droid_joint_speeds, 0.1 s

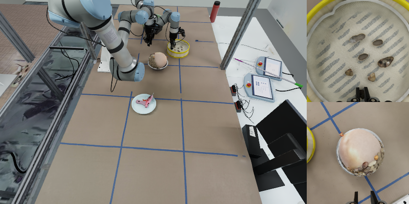R joints 22 -37 107 -119 105 105, 322 8 211, 0 0 -100, -51 -86 0, 27. L joints -40 -127 -84 -98 -117 -74, 525 198 48, 0 0 -100, 24 -97 0, 12. Camera 422 -1139 995, -3 58 -82, 100 6 0

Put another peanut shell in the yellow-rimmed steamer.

[0.00, 0.00, 0.00, 0.00, 0.00, 0.00, 0.68, 0.00, -0.01, 0.00, 0.01, 0.00, 0.00, 0.74]
